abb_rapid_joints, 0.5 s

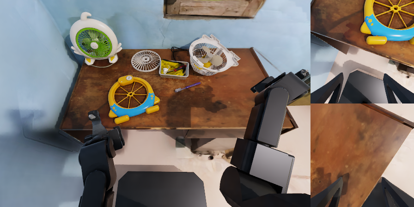R joints -15 1 -20 -98 11 -35 84, 518 -392 163, 35 -32 -88, -82 -55 -13, 64. L joints -23 5 -7 121 -10 23 -64, 374 206 125, 54 19 -82, 34 -94 1, 65. Torso joints 21. Base. Camera 219 24 622, 51 2 -86, 1 -100 -1
T_ROB_R: MoveAbsJ [-14.9,0.5,-20.1,-97.5,11.1,-35.1,83.6], vmax, fine, tool0;
T_ROB_R: g_MoveTo 64.5;
T_ROB_L: MoveAbsJ [-22.9,4.8,-6.6,121.3,-10.3,22.7,-64.3], vmax, fine, tool0;
T_ROB_L: g_MoveTo 65.2;
Set_torso [21.0];
Set_base [0.0,0.0,0.0];

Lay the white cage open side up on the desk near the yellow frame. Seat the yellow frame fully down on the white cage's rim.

T_ROB_R: g_MoveTo 64.1;
T_ROB_L: g_MoveTo 64.6;
Set_base [24.8,3.2,0.1];
